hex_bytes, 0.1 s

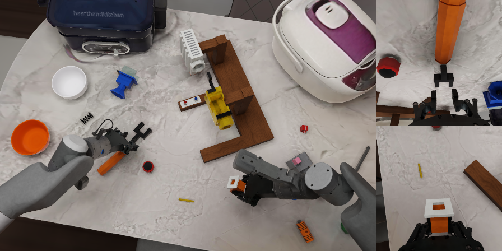R 137 824 90, -57 82 6, 31 15 94, 22. L -181 879 242, 32 87 38, -77 1 63, 27. Camera 949, 0 95 31, 100 0 0

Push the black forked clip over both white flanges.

800800800800800800FFF8037F980E8088007FCA10
